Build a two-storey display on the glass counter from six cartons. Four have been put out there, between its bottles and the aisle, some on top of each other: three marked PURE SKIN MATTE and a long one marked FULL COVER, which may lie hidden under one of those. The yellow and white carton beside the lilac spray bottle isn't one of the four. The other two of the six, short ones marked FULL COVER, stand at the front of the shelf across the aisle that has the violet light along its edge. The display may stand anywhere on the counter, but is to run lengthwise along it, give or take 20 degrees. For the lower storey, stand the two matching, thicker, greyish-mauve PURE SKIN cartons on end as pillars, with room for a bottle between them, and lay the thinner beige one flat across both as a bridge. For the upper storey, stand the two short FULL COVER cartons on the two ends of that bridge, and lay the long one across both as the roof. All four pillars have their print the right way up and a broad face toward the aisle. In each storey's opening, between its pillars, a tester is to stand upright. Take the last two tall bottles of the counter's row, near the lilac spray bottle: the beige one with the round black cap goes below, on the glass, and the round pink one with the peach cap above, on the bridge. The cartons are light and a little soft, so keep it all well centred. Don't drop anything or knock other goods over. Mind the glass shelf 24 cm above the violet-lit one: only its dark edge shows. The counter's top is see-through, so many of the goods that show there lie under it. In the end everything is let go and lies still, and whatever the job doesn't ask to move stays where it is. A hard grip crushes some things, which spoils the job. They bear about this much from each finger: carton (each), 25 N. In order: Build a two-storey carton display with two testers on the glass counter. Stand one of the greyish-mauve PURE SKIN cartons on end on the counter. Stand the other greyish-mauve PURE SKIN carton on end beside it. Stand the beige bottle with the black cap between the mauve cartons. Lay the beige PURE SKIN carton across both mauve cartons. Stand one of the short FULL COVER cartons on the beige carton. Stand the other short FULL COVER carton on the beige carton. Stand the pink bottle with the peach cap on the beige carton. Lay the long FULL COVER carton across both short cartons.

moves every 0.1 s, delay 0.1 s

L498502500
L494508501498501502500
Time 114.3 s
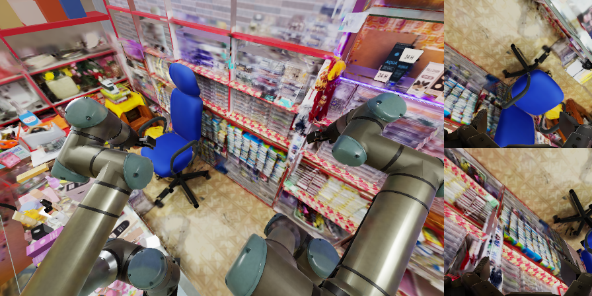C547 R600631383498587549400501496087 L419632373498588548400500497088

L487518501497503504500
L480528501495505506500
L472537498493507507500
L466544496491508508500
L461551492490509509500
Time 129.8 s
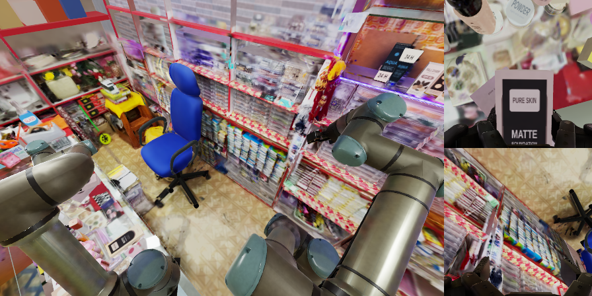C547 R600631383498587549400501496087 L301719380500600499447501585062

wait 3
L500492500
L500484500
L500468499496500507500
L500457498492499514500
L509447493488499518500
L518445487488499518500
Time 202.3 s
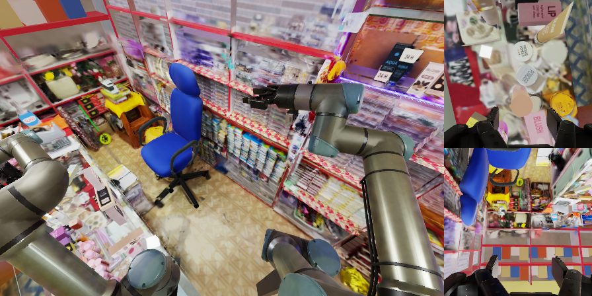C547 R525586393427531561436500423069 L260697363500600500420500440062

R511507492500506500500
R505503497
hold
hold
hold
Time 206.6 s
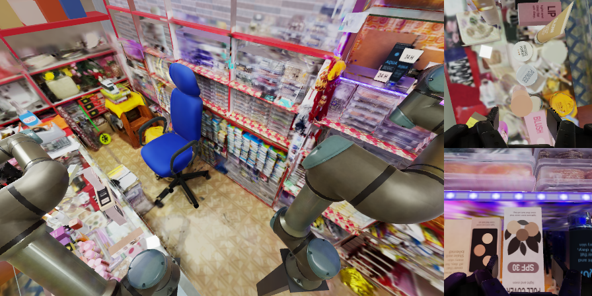C547 R704579425563531571425502566069 L260697363500600500420500440062

R503500503
R502500503
R501500502499500500478
R500501501499500500478
R500500501500500500479
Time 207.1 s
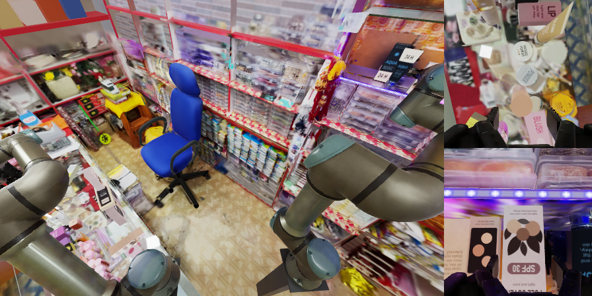C547 R705578426563531571425503566050 L260697363500600500420500440062

R500501501500500500495
hold
hold
hold
hold
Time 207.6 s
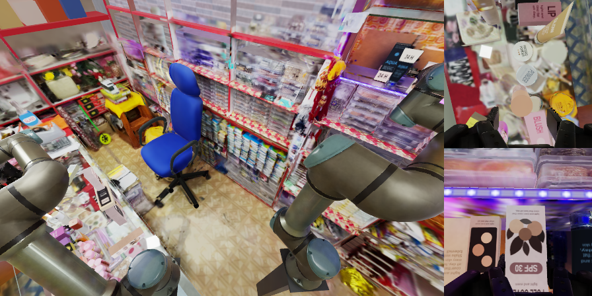C547 R705578426564531571425503566048 L260697363500600500420500440062

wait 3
R500493500
R500485500
R491476489
R481474479
R474472470
R474472471
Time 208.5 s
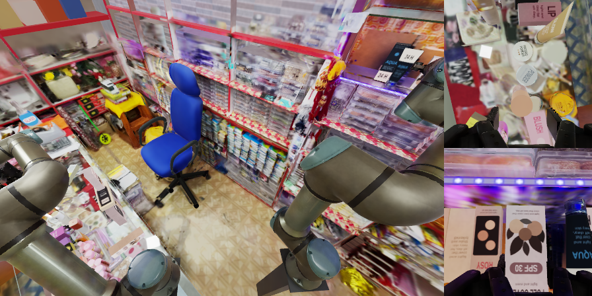C547 R700570420563531571425503566048 L260697363500600500420500440062

R474473471
R474473471
R474473470
R474473470
R483482481
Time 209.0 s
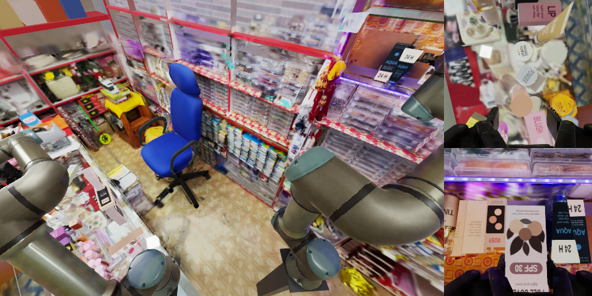C547 R689558407563531571425503566048 L260697363500600500420500440062

R492491492
R500498500
R500498500
R500498500
hold
hold
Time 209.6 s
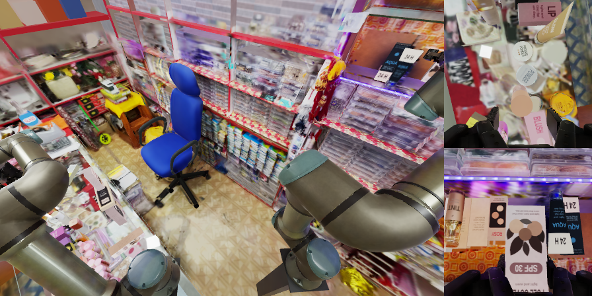C547 R686556405563531571425503566048 L260697363500600500420500440062

hold
R488503506500496500500
R453512524498486501500
R402524543496472501500
R350536553494459502500
R391526534496471501500
R369529524496465501500
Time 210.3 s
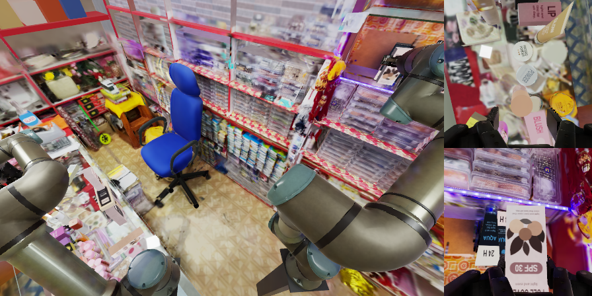C547 R641567421527537589404504528048 L260697363500600500420500440062

R336534509497456501500
R354529505498461501500
R356527484500462502500
R345529464501458503500
R364525465501463503500
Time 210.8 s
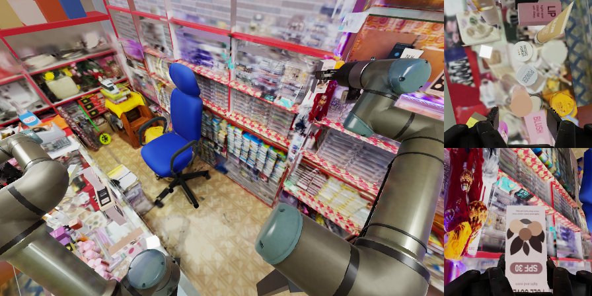C547 R570580415465538586408502462048 L260697363500600500420500440062

R385519453503467503500
R395518444503469504500
R408515450503473503500
R440509459502481503500
R463506472501488502500
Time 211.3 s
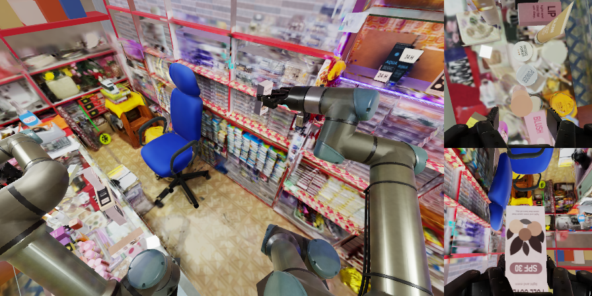C547 R535586398436533569427501432048 L260697363500600500420500440062

R469505476501490502500
R493502495
hold
hold
hold
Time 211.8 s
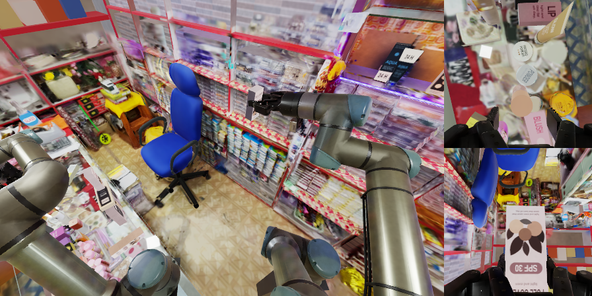C547 R527587392429531564433500426048 L260697363500600500420500440062

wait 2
R498500501500499500500
R492498504500496500500
R482495509500492500500
R470492515500488500500
R458494520500484500500
R445497523500480500500
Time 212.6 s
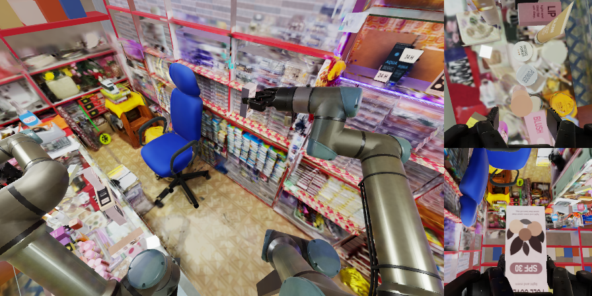C547 R515586398420531551446500416048 L260697363500600500420500440062

R432502525500477500500
R417509524500475500500
R402519520500474500500
R386530512501472500500
R374542500501472500500
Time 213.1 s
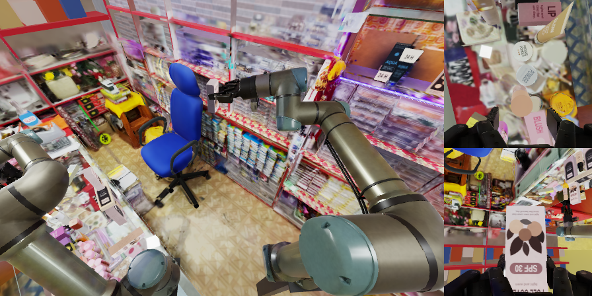C547 R478592406407531519480500402048 L260697363500600500420500440062

R365553486500471500500
R359564469500471500500
R410543475500481500500
R412549463500482500500
R404558448500480500500
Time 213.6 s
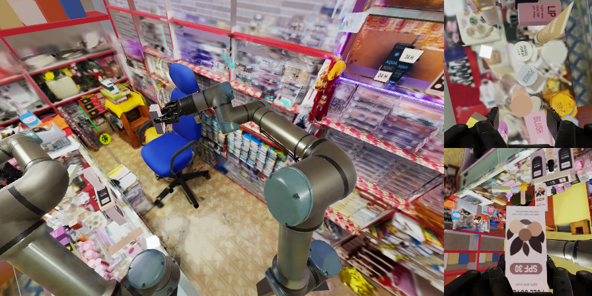C547 R422618393407531480521499402048 L260697363500600500420500440062

R414552452500483500500
R424553447500484500500
R423560435500483501500
R432553441501485501500
R445549442500488501500
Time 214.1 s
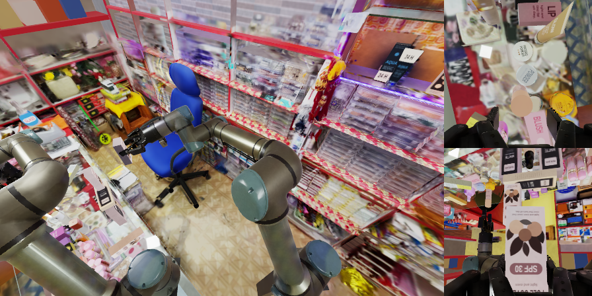C547 R386644366416531456546500411048 L260697363500600500420500440062

R449549438500488500500
R440561421500485500500
R460546440501488500500
R476528462500493500500
R490512483500497500500
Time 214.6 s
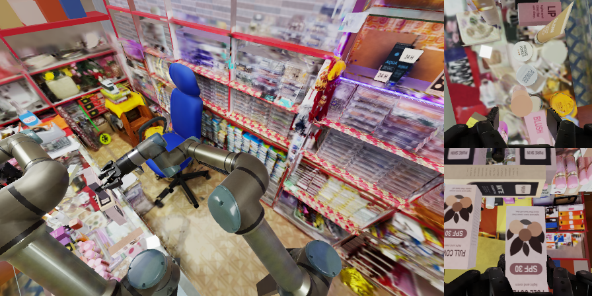C547 R368663341424531443560500420048 L260697363500600500420500440062

R498503496
R500500500
hold
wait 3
R500505501499500501500
R500511502499500502500
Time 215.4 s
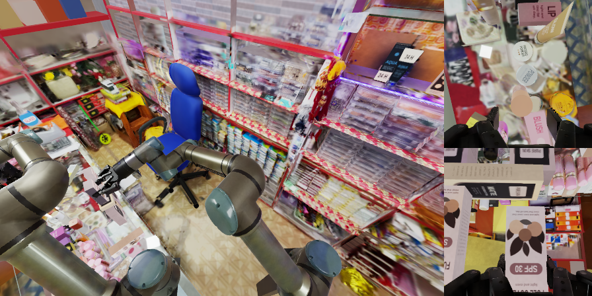C547 R368664340424530443560500420048 L260697363500600500420500440062

R500516502
R500517501499501501500
R500514500
R500511500
R500507500
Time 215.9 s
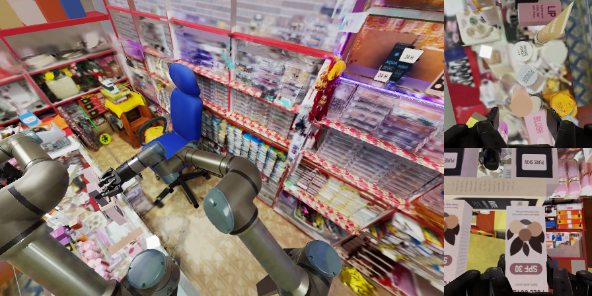C547 R368670341423529443559500420048 L260697363500600500420500440062

R500506500
R500505500
R500504500
R501502500499499500518
R501502500499499500518
